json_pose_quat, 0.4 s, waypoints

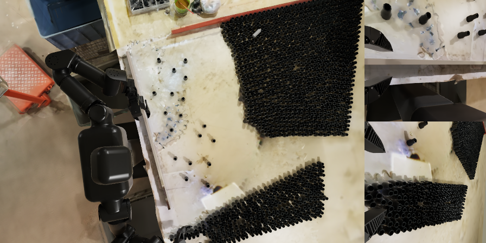R 370 -451 142, 76 29 -58, 36 -93 0, 94. L 161 204 77, 6 -57 -82, -99 -12 0, 47. Camera 365 84 1476, 1 4 -100, 99 -15 0
{"right": {"position": [0.370, -0.451, 0.142], "rotation": [0.082, -0.874, -0.161, -0.452], "gripper": 0.094}, "left": {"position": [0.161, 0.204, 0.077], "rotation": [0.200, 0.713, -0.634, 0.222], "gripper": 0.047}}

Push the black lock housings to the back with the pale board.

{"left": {"position": [0.163, 0.198, 0.057], "rotation": [0.200, 0.711, -0.637, 0.222], "gripper": 0.046}}
